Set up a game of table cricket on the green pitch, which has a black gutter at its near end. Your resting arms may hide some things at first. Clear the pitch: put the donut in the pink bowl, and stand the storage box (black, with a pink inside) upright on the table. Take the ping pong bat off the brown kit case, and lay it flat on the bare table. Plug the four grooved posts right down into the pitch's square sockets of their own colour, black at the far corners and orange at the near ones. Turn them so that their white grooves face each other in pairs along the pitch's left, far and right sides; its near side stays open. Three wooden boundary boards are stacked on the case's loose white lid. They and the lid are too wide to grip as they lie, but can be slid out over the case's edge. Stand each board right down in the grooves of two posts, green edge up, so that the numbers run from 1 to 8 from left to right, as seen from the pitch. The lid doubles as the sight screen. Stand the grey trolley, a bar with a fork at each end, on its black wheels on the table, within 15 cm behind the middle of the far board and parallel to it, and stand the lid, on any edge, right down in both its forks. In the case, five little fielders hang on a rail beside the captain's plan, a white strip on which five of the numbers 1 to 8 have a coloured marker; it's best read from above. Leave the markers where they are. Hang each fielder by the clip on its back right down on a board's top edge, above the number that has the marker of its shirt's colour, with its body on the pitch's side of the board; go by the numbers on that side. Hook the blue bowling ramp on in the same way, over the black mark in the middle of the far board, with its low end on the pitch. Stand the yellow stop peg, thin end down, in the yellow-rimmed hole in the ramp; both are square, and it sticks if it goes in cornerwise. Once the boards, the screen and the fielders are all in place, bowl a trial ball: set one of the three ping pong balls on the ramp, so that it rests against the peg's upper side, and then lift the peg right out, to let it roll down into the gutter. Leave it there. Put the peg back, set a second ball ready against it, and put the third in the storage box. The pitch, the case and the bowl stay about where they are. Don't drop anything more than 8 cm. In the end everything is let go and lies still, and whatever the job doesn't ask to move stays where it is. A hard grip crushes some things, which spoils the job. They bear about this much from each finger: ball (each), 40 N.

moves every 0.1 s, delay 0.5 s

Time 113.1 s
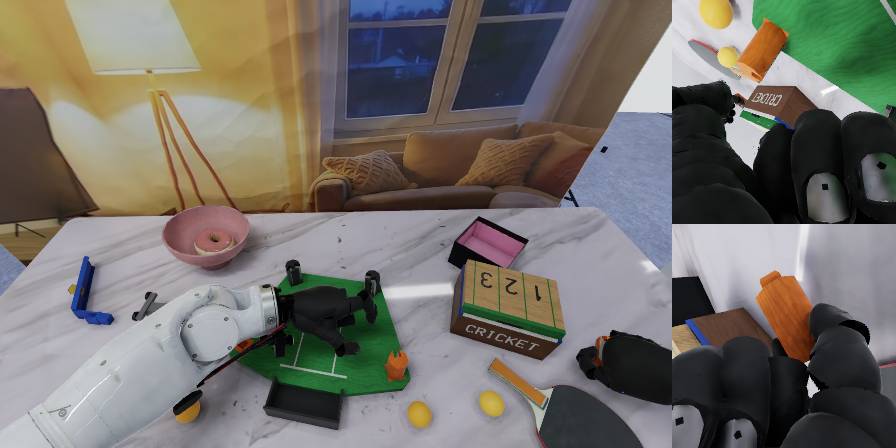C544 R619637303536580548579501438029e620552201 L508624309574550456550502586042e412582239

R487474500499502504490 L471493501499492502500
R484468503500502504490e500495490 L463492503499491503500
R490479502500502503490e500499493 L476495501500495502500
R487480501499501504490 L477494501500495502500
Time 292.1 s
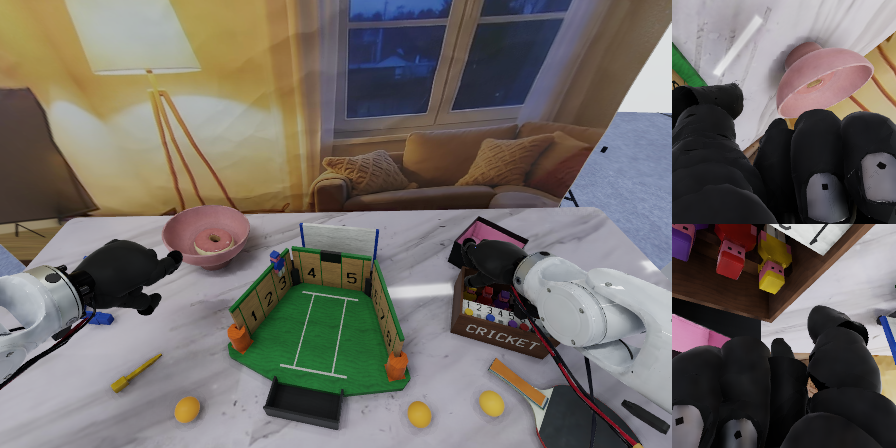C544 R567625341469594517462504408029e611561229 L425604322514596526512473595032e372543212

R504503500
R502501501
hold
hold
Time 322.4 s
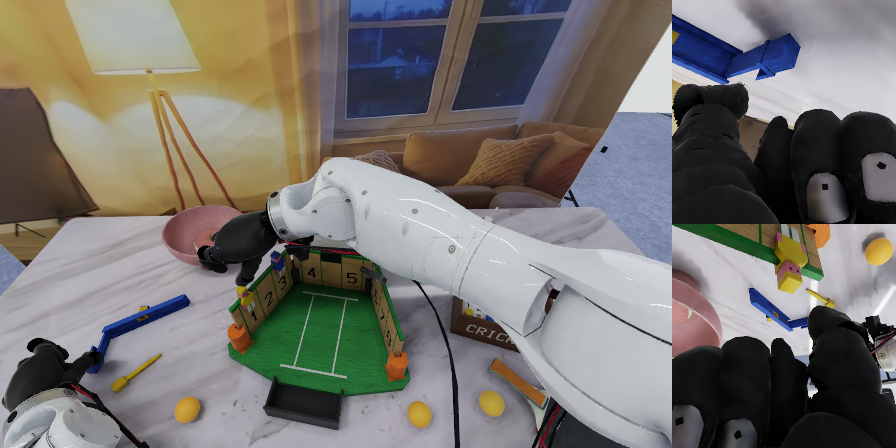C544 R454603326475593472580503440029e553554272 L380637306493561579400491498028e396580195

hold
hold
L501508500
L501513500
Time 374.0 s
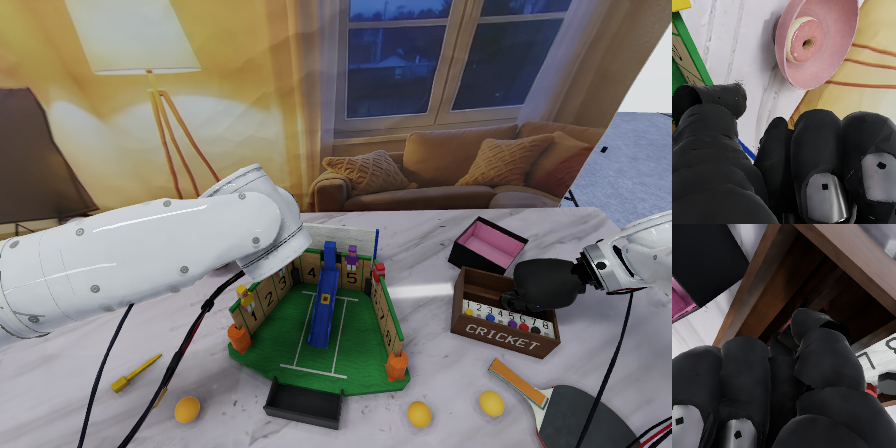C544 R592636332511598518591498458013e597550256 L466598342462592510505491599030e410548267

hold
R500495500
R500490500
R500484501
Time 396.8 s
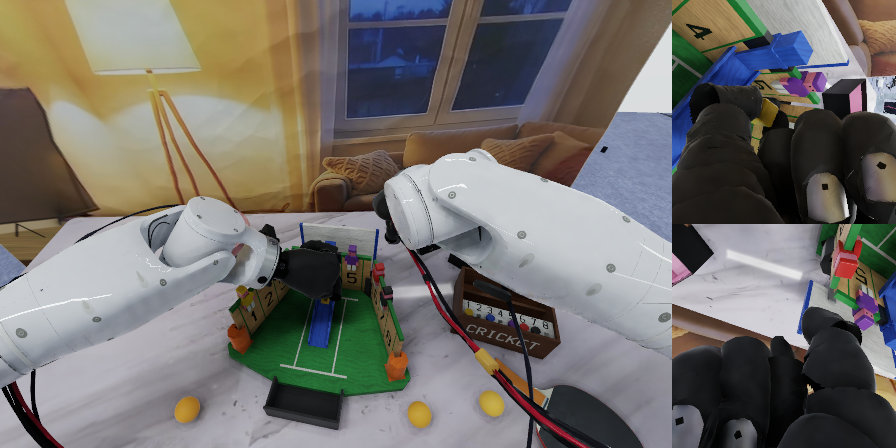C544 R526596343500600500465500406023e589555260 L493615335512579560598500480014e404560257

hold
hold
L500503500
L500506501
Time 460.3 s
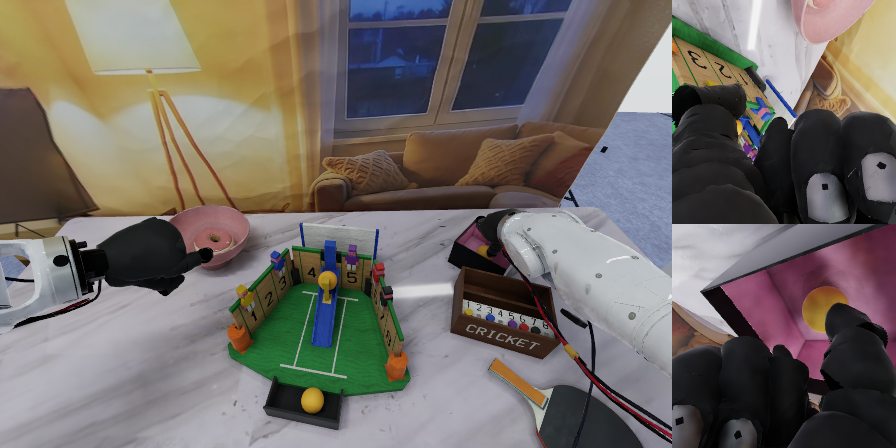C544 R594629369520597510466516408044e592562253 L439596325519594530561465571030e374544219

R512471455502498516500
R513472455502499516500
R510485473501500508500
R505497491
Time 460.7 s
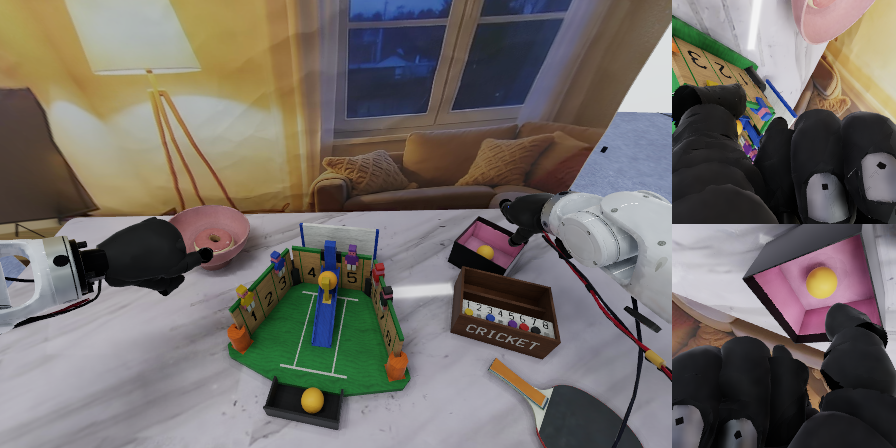C544 R596612357500599512464512407045e608556238 L439596325519594530561465571030e374544219

R498501498
hold
hold
hold
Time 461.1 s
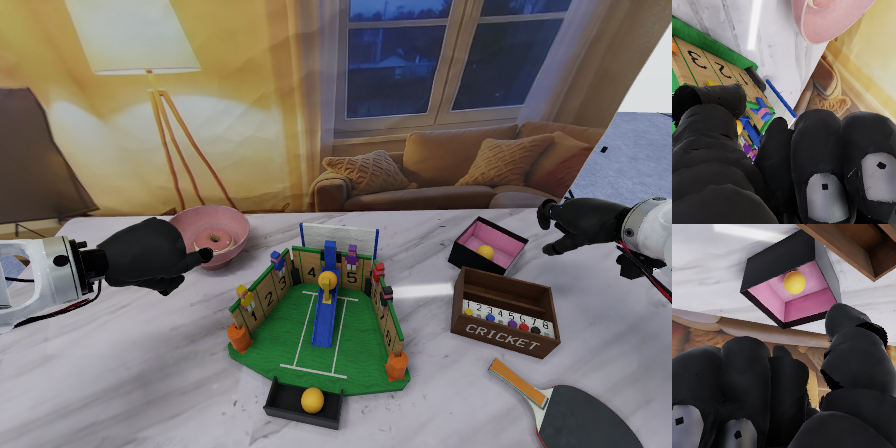C544 R601601341480597515463507407045e619548223 L439596325519594530561465571030e374544219

hold
hold
hold
hold
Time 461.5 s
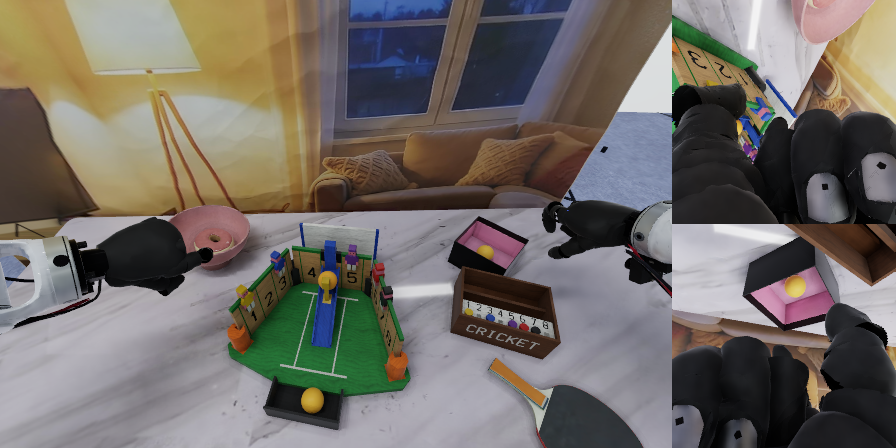C544 R600602341480597515464507407045e620546221 L439596325519594530561465571030e374544219

hold
hold
hold
hold
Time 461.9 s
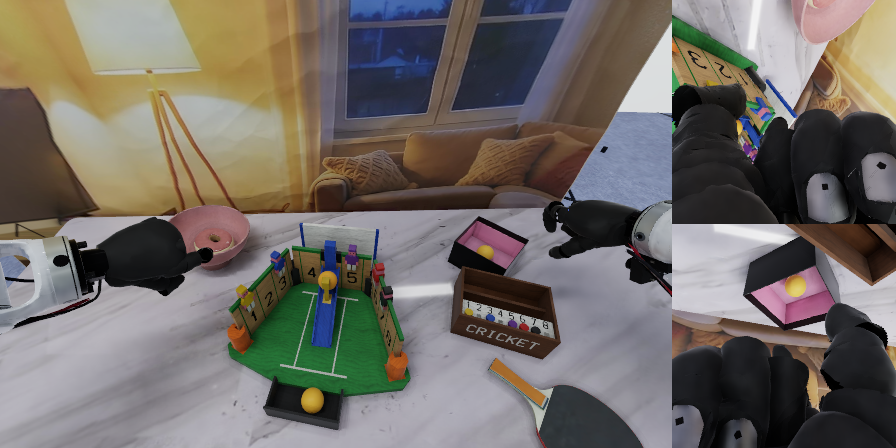C544 R600602341480597515464507407045e620546221 L439596325519594530561465571030e374544219

hold
hold
hold
hold
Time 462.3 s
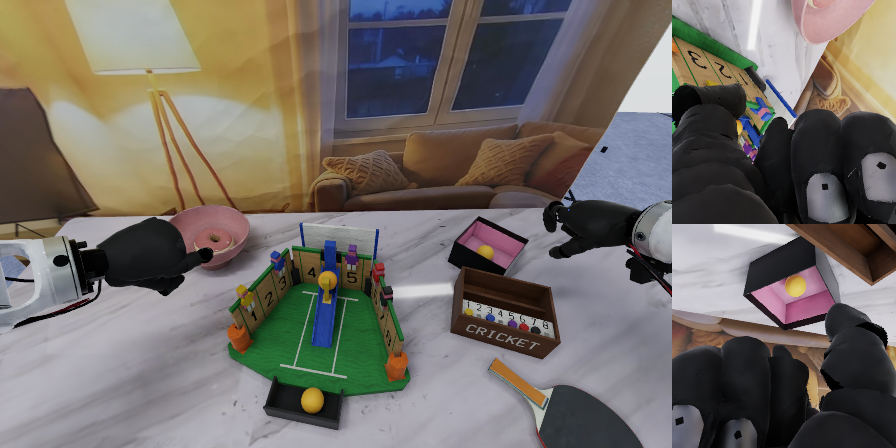C544 R600602341480597515464507407045e620546221 L439596325519594530561465571030e374544219

hold
hold
hold
hold
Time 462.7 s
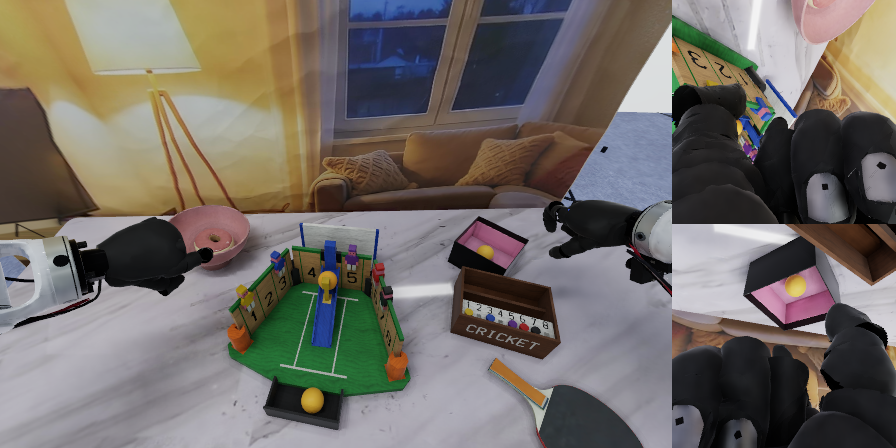C544 R600602341480597515464507407045e620546221 L439596325519594530561465571030e374544219

done
